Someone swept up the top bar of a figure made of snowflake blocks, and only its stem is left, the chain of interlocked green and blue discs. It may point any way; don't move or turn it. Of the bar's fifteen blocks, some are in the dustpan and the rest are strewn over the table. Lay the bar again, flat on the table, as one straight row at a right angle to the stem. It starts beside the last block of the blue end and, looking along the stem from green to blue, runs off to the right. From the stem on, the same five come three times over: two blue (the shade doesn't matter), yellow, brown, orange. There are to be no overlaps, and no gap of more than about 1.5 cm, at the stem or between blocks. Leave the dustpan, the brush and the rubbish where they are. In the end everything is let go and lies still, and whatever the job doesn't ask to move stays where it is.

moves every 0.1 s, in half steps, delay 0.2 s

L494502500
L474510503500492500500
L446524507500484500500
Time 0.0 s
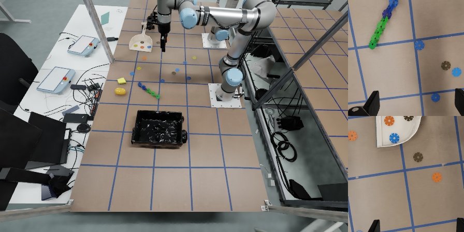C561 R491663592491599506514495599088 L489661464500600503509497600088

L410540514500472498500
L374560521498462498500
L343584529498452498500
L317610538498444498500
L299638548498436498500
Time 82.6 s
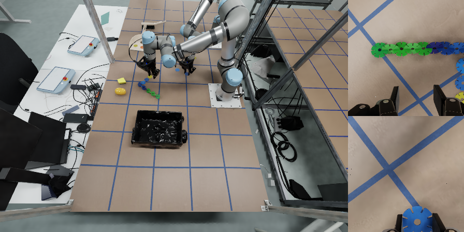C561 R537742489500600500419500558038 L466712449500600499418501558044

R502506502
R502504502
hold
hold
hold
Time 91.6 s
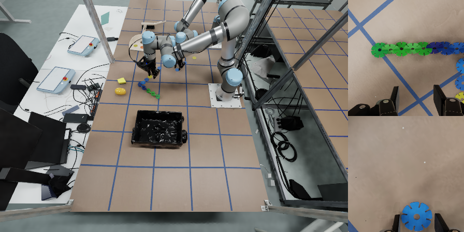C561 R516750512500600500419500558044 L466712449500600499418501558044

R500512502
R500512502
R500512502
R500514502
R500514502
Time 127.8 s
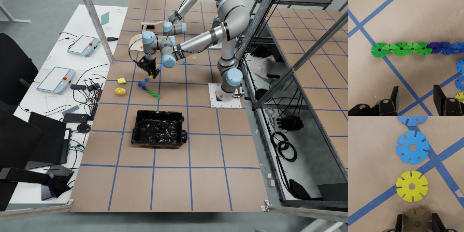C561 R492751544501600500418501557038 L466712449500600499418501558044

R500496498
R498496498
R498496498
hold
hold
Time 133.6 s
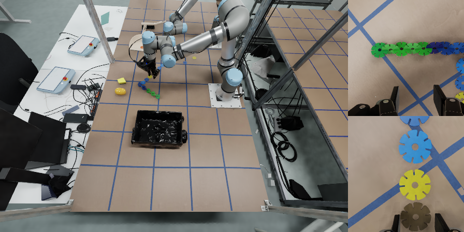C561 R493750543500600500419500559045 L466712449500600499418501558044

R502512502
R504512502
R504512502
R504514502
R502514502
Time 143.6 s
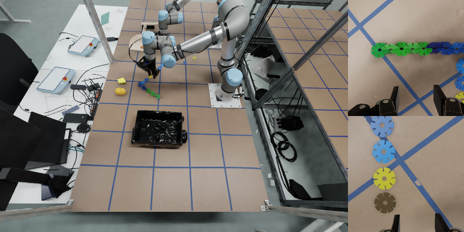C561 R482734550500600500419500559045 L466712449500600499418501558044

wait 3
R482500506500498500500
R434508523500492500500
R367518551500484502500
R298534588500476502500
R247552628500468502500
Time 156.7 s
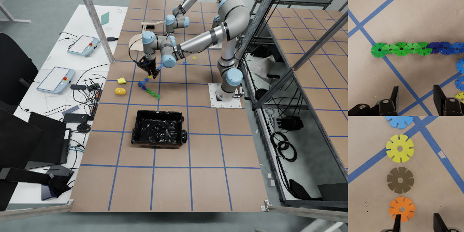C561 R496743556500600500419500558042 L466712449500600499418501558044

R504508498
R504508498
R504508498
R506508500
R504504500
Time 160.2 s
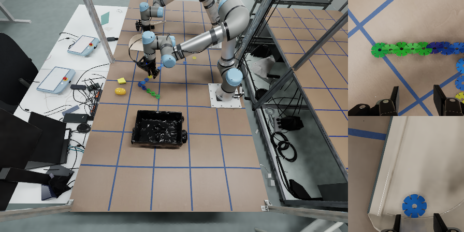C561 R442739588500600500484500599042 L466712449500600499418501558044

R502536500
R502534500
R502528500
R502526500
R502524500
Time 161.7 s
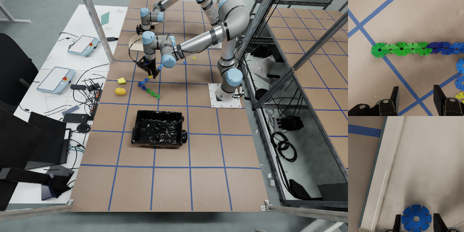C561 R441749588500600500484500599042 L466712449500600499418501558044

R502512500
R502510500
R502510500
R504510500
R504510500
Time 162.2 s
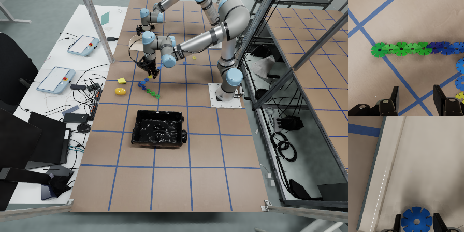C561 R441751588500600500484500599042 L466712449500600499418501558044

R504510500
R502510500
R502510500
R502508500
R502506500
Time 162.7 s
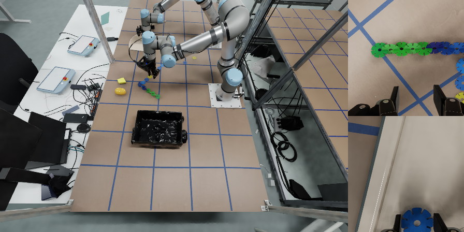C561 R441752588500600500484500599042 L466712449500600499418501558044

R502504500
R502504500
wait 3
R502498500500500500495
R502496500500500500495
R502486500500500500495
R502476500
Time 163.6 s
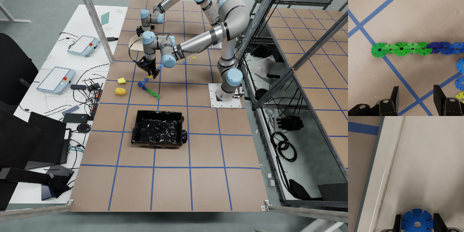C561 R441753588500600500484500599042 L466712449500600499418501558044

R502442502
R500410502
R496382502
R496366502
R496392502
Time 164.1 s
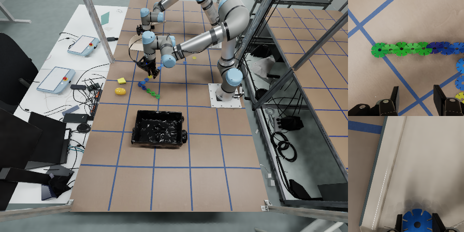C561 R442748588501600500484500599038 L466712449500600499418501558044

R496422500
R496452500
R496472500
R496482500
R498486500
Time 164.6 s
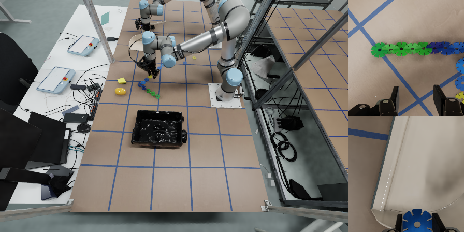C561 R442735588501600500484500599038 L466712449500600499418501558044

R498490500
R498492500
hold
hold
hold
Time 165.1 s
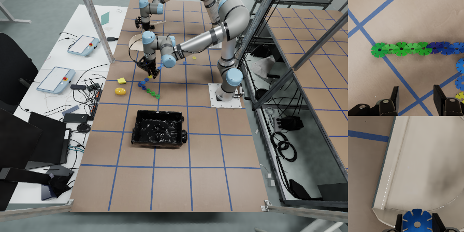C561 R442733588500600500484500599038 L466712449500600499418501558044

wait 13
R510504494500496500500
R532512477500486500500
R567524453500472500500
R610534424500454500500
R656544403498438500500
R696554390498426500500
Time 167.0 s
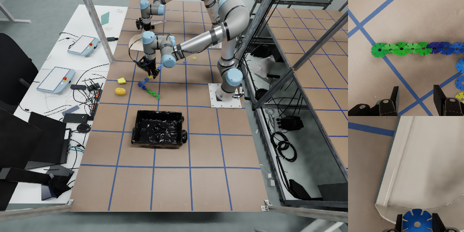C561 R444734587501600500481500598038 L466712449500600499418501558044

R728560387498418500500
R684546414500434502500
R694546422500432502500
R699546434500434502500
R703544442500434502500
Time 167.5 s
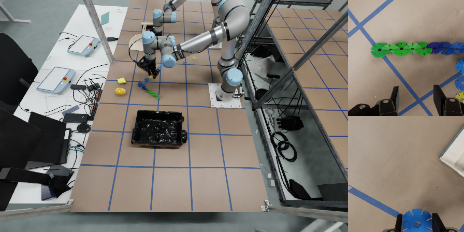C561 R470742572501600500449501586038 L466712449500600499418501558044

R691540452500438500500
R651530467500452500500
R602518480500468500500
R560510489500480502500
R530504493500490502500
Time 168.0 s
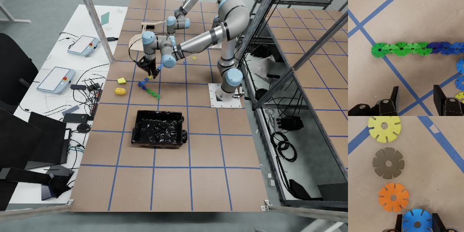C561 R500750562501600500423501563038 L466712449500600499418501558044

R514500498
R506498498
R502496500
hold
hold
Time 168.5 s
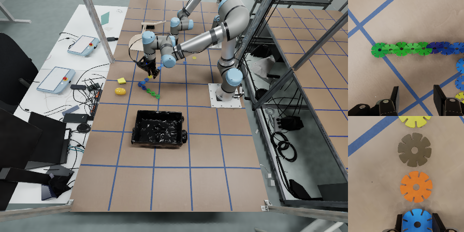C561 R506751561501600500419500559038 L466712449500600499418501558044

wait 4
R500506500
R500516500
R500522502
R502520502
R502516502
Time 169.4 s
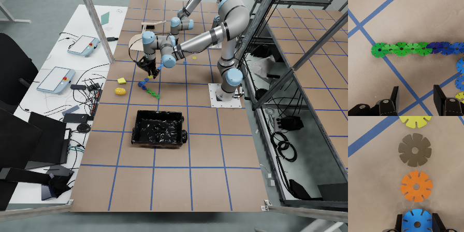C561 R506751561500600500419500558038 L466712449500600499418501558044

R502512502
R502508502
R502506502
R502504502
hold
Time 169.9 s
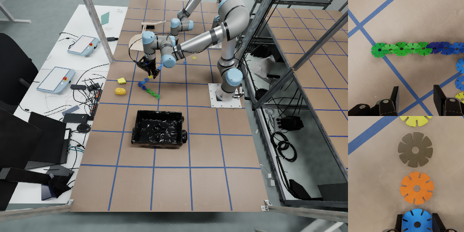C561 R506753561500600500419500558038 L466712449500600499418501558044

hold
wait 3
R500492500500500500505
R500486498500500500505
R514456488500500500505
R527426473500500500505
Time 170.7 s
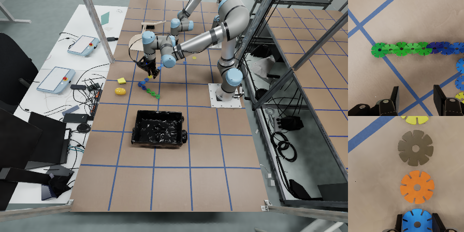C561 R506753562500600500419500558038 L466712449500600499418501558044

R525430473
R520444478
R512464486
R506480492
R502488494
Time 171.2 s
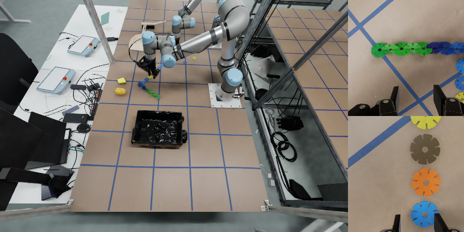C561 R509746559501600500419500558043 L466712449500600499418501558044

R500492496
R498494496
R498496498
hold
hold
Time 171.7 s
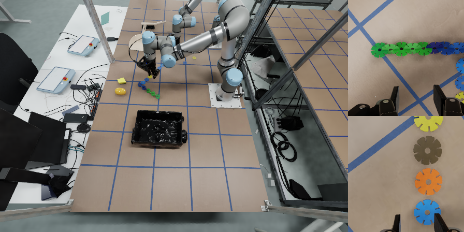C561 R510744558501600500419500558043 L466712449500600499418501558044

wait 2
R514506486
R549516453500504500500
R596530410500510500500
R641542381500514500500
R663546372500516498500
R650542391500514498500
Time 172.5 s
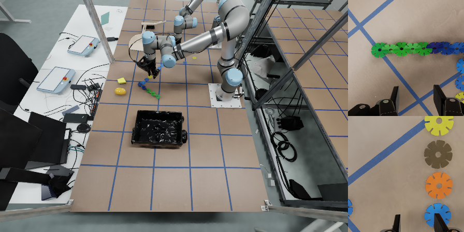C561 R514745553500600500420500560043 L466712449500600499418501558044

R610530426500510498500
R571520456500506500500
R540512477
R522508490
R512506496
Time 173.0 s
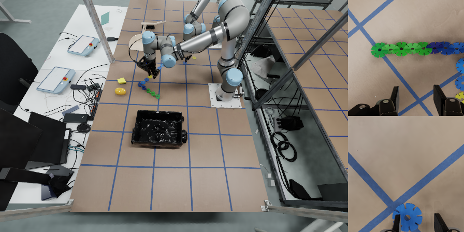C561 R533749538500600500424500565043 L466712449500600499418501558044

R508506500
R504504502
R502504502
hold
hold
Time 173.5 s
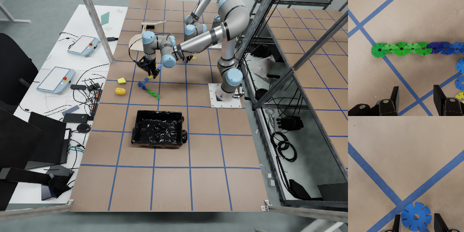C561 R535750537500600500424500565043 L466712449500600499418501558044

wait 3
R498500500
R498504500
R498506500
R500506500
R500508500
R500508500
R502508500
R500508500
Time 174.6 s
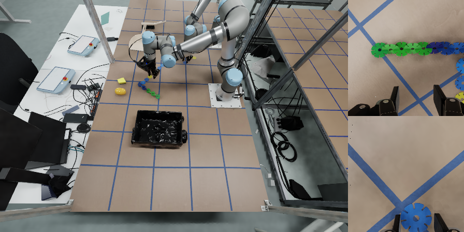C561 R535751538500600500424500565043 L466712449500600499418501558044

R502508500
R502510500
R502510500
R502510500
R500508500
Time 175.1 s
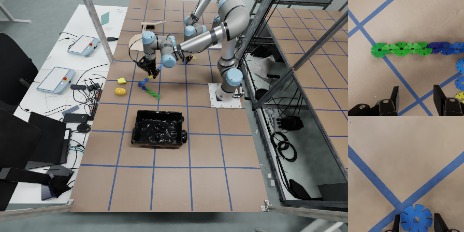C561 R535752538500600500424500565043 L466712449500600499418501558044

R500506500
hold
hold
hold
hold
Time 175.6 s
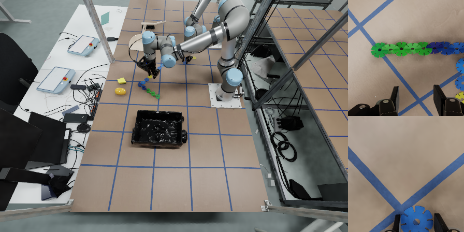C561 R535754538500600500424500565043 L466712449500600499418501558044

R502498500500500498493
R502496500500500498493
R502486500500500498493
R502474500
R488448518
R475424535
R475432533
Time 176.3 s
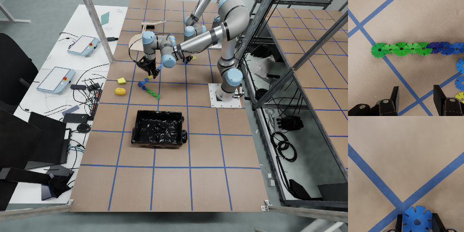C561 R535753538501600500424501565038 L466712449500600499418501558044

R479448526
R486468516
R492482508
R496488502
R498494500
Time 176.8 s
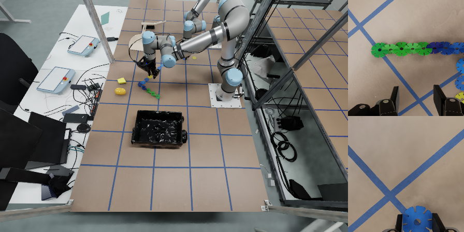C561 R532745542501600500424501565038 L466712449500600499418501558044

R498496498
hold
hold
hold
hold
